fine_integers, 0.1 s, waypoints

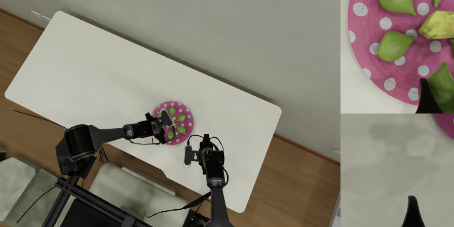R 294 -183 158, 8 4 -100, 91 41 9, 46. L 308 48 69, 20 -12 -97, -52 -85 0, 32. Camera 234 -54 1097, 16 8 -98, 46 -89 0
29365,-18274,15809,16765,26017,1252,4591,30801,4842,6861,29464,-8324,3500,3159

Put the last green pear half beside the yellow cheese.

29349,-18323,15725,16761,25997,1169,4623,31601,4365,2789,29444,-8290,3533,2450
